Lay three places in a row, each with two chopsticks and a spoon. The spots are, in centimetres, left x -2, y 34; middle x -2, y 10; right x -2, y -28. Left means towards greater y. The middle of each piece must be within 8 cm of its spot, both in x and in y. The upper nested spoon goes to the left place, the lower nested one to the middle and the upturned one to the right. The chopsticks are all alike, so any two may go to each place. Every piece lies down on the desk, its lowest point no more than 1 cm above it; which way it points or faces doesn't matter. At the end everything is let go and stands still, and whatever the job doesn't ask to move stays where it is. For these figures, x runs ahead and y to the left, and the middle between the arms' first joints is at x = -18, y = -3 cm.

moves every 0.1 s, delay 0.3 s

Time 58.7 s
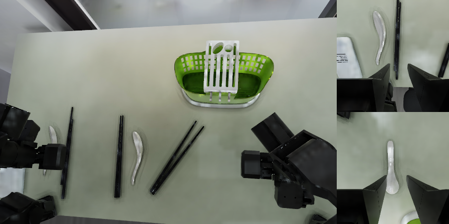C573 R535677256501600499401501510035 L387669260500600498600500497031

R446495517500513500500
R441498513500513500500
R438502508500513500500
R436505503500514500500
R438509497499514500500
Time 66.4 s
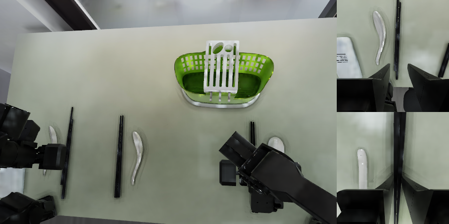C573 R526692250501600499400501504011 L387669260500600498600500497031

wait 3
R500501500500500500522
R500500500500500500522
R500500500500500500513
hold
hold
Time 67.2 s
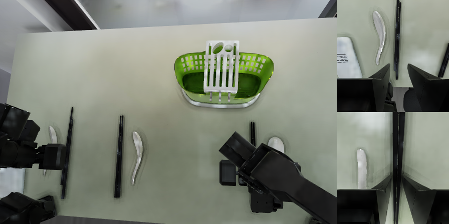C573 R526692250501600499400501504037 L387669260500600498600500497031

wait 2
R500489500
R501478500
R509468497
R517463494
R526462491
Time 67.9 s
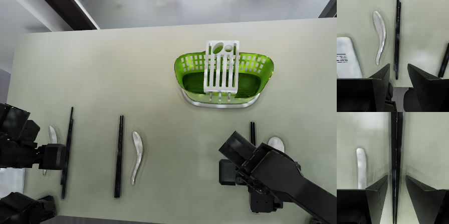C573 R526688251501600500400501504031 L387669260500600498600500497031

R530464490
R532465490
R532465490
R519479494
R506494498
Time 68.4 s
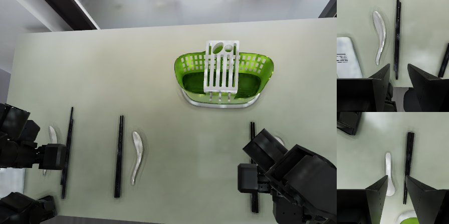C573 R538669246501600499400501505031 L387669260500600498600500497031

hold
hold
hold
hold
hold
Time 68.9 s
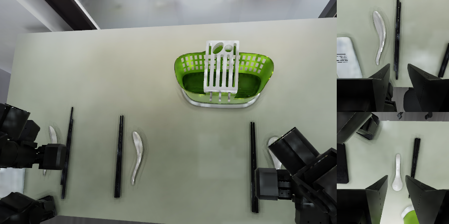C573 R543664245501600499400501504031 L387669260500600498600500497031

hold
hold
hold
hold
hold
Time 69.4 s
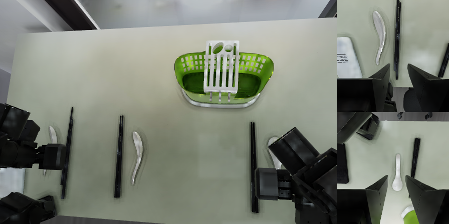C573 R543664245501600499400501504031 L387669260500600498600500497031

hold
hold
hold
hold
hold
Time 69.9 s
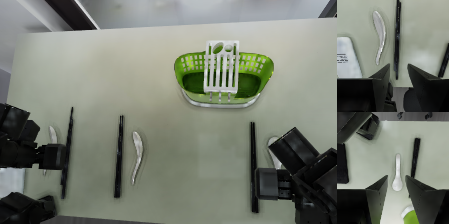C573 R543664245501600499400501504031 L387669260500600498600500497031

done
